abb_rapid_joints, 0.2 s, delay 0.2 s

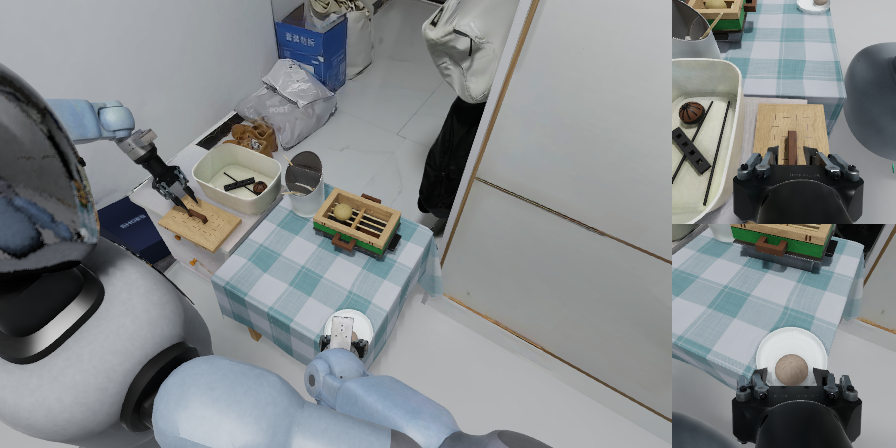R joints 19 17 -103 132 83 -5 40, 329 -193 55, 53 23 -82, 41 -91 0, 64. L joints -34 -21 98 -69 -45 -20 63, 437 395 92, 3 -57 -82, -100 -4 -1, 35. Camera -26 -387 1001, 53 33 -78, 52 -86 0
T_ROB_R: MoveAbsJ [18.8,16.6,-103.4,131.5,82.8,-4.7,40.0], vmax, fine, tool0;
T_ROB_R: g_MoveTo 64.1;
T_ROB_L: MoveAbsJ [-34.1,-20.8,98.1,-68.6,-45.2,-20.4,62.5], vmax, fine, tool0;
T_ROB_L: g_MoveTo 35.2;

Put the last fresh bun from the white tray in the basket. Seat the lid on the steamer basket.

T_ROB_R: MoveAbsJ [17.1,19.7,-103.3,128.5,83.5,-2.5,40.2], vmax, fine, tool0;
T_ROB_R: g_MoveTo 65.5;
T_ROB_L: MoveAbsJ [-31.9,-21.9,98.7,-69.3,-44.6,-20.8,58.8], vmax, fine, tool0;
T_ROB_L: g_MoveTo 36.3;
